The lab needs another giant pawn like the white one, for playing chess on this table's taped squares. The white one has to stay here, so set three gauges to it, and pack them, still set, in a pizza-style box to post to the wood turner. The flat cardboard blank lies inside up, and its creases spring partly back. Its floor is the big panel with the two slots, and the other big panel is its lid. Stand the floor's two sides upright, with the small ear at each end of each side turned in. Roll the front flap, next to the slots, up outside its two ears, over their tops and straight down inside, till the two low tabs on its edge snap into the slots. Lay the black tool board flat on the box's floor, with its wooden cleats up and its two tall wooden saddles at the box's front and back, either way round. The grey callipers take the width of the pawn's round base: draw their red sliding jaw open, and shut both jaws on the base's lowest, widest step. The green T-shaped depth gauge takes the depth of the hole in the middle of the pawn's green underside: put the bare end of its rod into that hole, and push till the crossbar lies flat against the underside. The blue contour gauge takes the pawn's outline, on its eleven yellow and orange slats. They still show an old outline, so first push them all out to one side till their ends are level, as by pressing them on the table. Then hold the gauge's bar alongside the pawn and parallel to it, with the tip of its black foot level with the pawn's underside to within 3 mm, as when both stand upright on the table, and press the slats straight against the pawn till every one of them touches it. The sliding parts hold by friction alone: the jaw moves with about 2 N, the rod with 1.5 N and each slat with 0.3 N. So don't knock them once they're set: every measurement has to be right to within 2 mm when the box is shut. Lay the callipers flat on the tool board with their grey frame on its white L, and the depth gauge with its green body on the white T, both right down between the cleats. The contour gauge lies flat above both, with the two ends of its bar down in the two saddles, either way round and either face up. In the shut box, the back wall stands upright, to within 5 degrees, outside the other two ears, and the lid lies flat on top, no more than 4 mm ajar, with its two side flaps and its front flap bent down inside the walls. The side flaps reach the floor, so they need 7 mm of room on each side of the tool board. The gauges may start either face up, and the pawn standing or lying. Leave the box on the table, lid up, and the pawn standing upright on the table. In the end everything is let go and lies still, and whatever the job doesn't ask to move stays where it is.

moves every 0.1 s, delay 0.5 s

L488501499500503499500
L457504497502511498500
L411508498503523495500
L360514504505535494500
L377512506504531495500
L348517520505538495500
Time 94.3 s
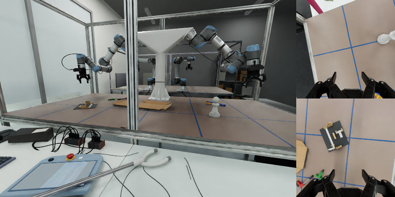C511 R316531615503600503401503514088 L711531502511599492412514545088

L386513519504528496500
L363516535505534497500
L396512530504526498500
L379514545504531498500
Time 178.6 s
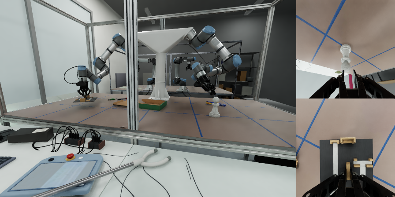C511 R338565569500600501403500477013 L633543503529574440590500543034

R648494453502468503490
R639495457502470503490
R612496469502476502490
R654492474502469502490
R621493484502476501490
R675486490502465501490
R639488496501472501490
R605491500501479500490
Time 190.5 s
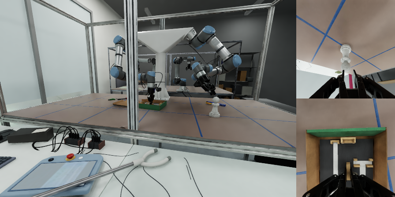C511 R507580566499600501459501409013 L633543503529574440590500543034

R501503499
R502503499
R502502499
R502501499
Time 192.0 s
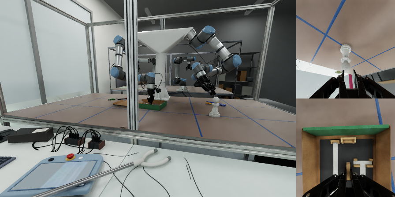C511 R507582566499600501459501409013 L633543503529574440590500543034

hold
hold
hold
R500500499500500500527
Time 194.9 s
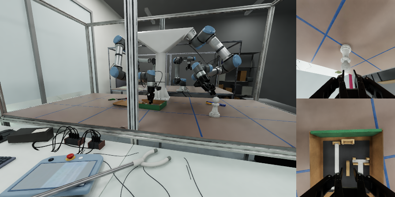C511 R507575566499600501459501409040 L633543503529574440590500543034

R501497500
hold
hold
hold
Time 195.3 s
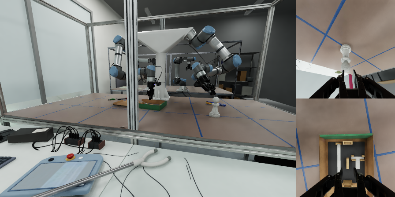C511 R507566566499600501459501409040 L633543503529574440590500543034

hold
hold
L500504496500502500540
L500508492500503501540
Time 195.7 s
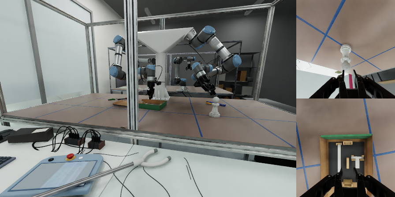C511 R507564566499600501459501409040 L633543503529574440590500543034

L501512488500504501540
L502514486500504500540
L502513486500504500526
L502511488500504500512
L501510489500503500500
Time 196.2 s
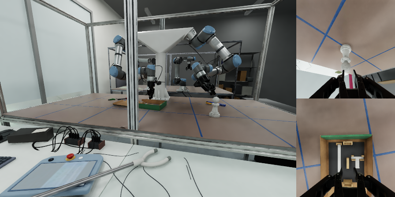C511 R507564566499600501459501409040 L633543503529574440590500543034

L502510490
L502509490
L502509491
L502508491
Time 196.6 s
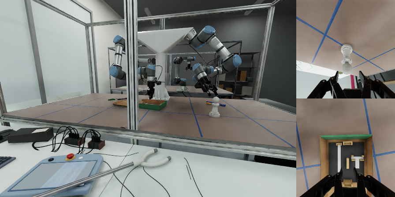C511 R507564566499600501459501409040 L633546500527574439592500540074

L502508492
L502507493
L502506493500501500500
L502505494
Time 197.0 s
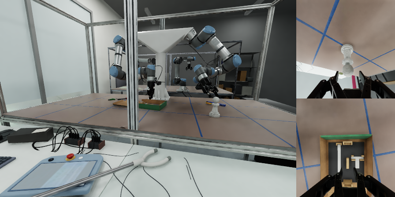C511 R507565566499600501459501409040 L634548498525574438593500538075

L502505494
L502504495
L502504496
L501503496
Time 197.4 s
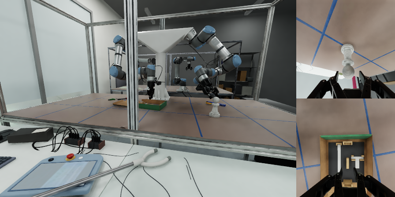C511 R507565566499600501459501409040 L634550496525574438593500538075

L501503496
L501502497
L501502497
L501502497
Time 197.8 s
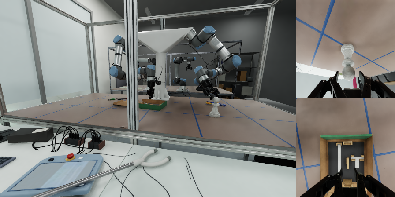C511 R507565566499600501459501409040 L635552495525574438593500537075

L501502497
L501502497
L501503497
L502503496
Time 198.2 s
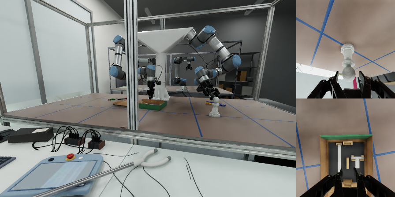C511 R507565566499600501459501409040 L635553494525574438593500537075

L502503496
L502503496
L501502497
L501501498
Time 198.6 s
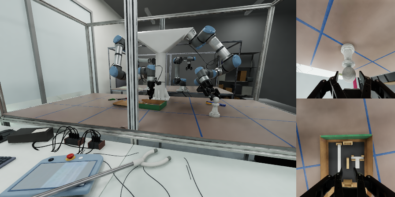C511 R507565566499600501459501409040 L635553494525574438593500537075

hold
hold
hold
L500499499500500500460
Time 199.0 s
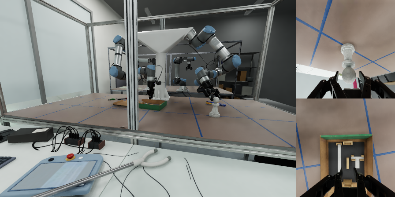C511 R507565566499600501459501409040 L635554493525574438593500537075

L500499499500500500460
L500500500500500500460
hold
L500500500500500500460
L500500500500500500460
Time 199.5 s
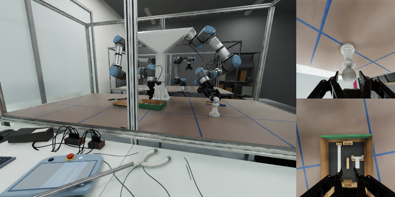C511 R507565566499600501459501409040 L635554493525574438593500537075

L500500500500500500460
L500500500500500500460
hold
hold
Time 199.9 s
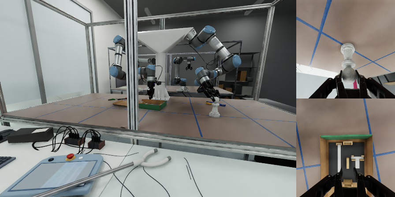C511 R507565566499600501459501409040 L635554492525574438593500537049

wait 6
L500494500
L500488500
L500476500
L500466500
L501459500
L501454501
L501464501
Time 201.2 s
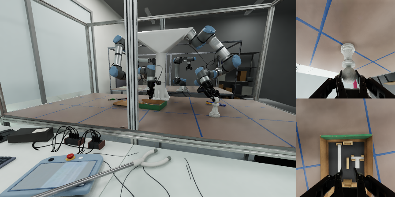C511 R507565566499600501459501409040 L635554492525574438593500537049

L500474501
L500485500
L500492500
L500496500
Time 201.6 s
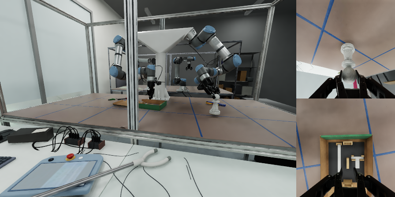C511 R507565566499600501459501409040 L635547492525574438593500537049

L500498500
hold
hold
hold
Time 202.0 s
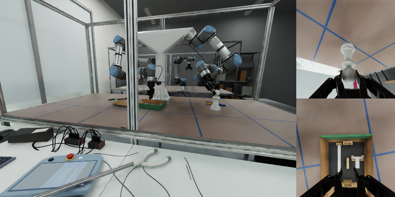C511 R507565566499600501459501409040 L635540492525574438593500537049

hold
hold
R493502502500499500500
R476507507500495500500
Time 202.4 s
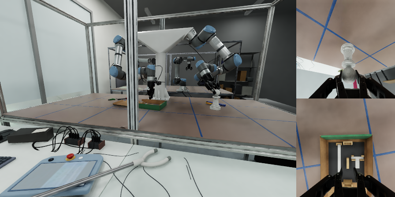C511 R507565566499600501459501409040 L635539492525574438593500537049

R451514516500489500500
R422519527500482500500
R395521539500475500500
R375519551500470500500
R398513543500475500500
R393506550500473499500
R392498557500472499500
R388491563500471499500
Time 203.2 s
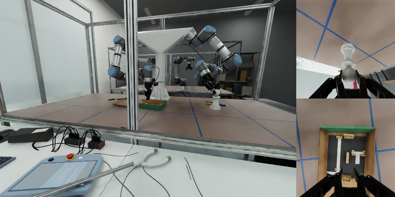C511 R497568569499600501466501406040 L635539492525574438593500537049

R413490551500477499500
R421485550500478499500
R434484545500481500500
R448485537499484500500
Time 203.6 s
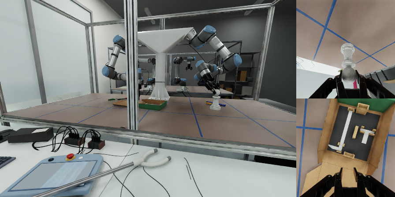C511 R470572580499600501489501401040 L635539492525574438593500537049

R464488526499489500500
R478492516499493500500
R489495508500497500500
R494497503
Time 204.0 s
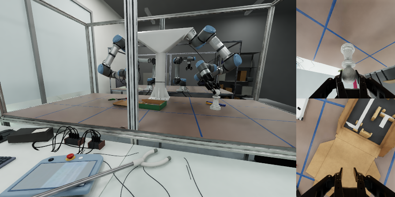C511 R446570593500600501510501401040 L635539492525574438593500537049

R497498501
hold
hold
hold
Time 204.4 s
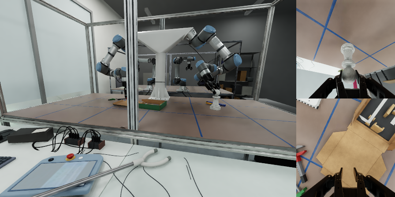C511 R436567600500600501521501402040 L635539492525574438593500537049

hold
R494503504500498500500
R478510517500492500500
R453518537500484500500
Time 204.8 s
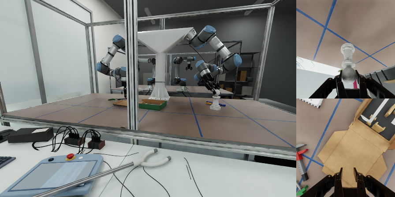C511 R435567601500600501521501402040 L635539492525574438593500537049

R427523560499475499500
R405522582499467499500
R421516570499472499500
R412509581500469500500
R410499587500467500500
R429497570500474500500
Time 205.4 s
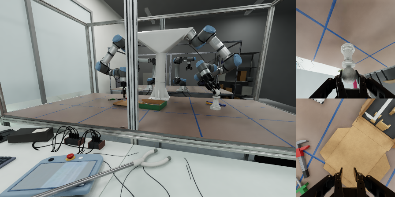C511 R430568604500600501527501404040 L635539492525574438593500537049

R428489574500473500500
R437485568500475500500
R448484557500479500500
R463488541500485500500
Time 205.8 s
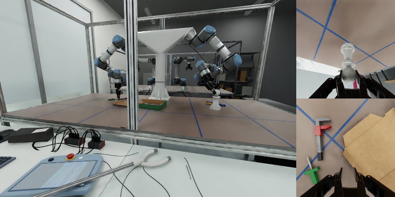C511 R408573622500600500550500413040 L635539492525574438593500537049

R478492525500490500500
R489496514500495500500
R495498507
R498499503
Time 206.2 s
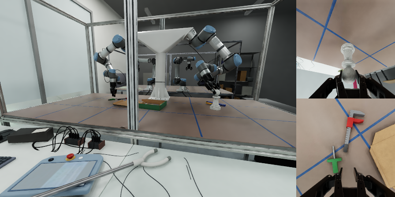C511 R390571639500600500568500427040 L635539492525574438593500537049

hold
hold
hold
hold
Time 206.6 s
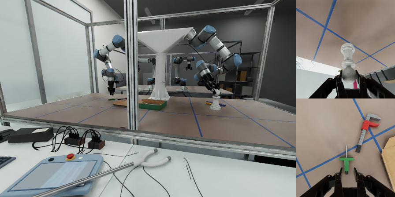C511 R383569647500600500575500434040 L635539492525574438593500537049

L491498502501502500490
L464493509502508500490
L423484521504517499490
L377471539506527499490
L391474536505524499490
L362462555506532498490
L396470545504524499490
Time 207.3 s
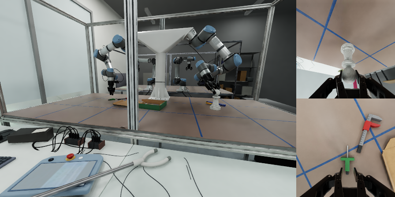C511 R383568648500600500576500435040 L635539493524574438593500536049

L366455568505533499490
L398463555503526499490
L369445582504536499490
L400456566503528500490
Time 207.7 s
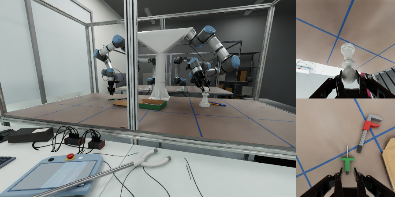C511 R383568648500600500576500434040 L612534499514577438598498520049

L378436594503538500490
L408449575502529501490
L393428602501538501490
L421443580500529501490
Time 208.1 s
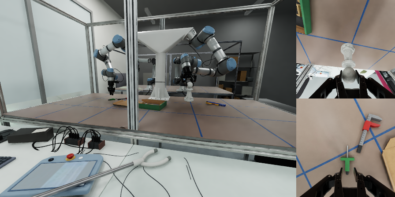C511 R383568647500600500575500434040 L583525512500579439600497496049

L411423604500537502490
L435440581500528502490
L431422601499535504490
L451440577499527503490
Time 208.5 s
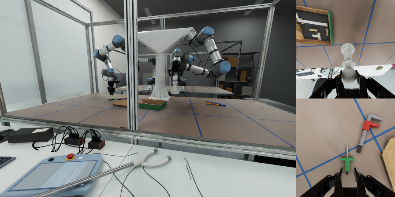C511 R383568647500600500575500434040 L556512530484581443595497469049

L450425592498532505490
L455418598497535506490
L466433579497528505490
L473431578497528506490
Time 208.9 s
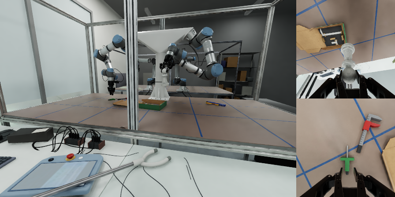C511 R383568647500600500575500434040 L535496552468580450583498444049

L481439567497524506490
L487450554497520505490
L492465538498514504490
L496479523498509502490
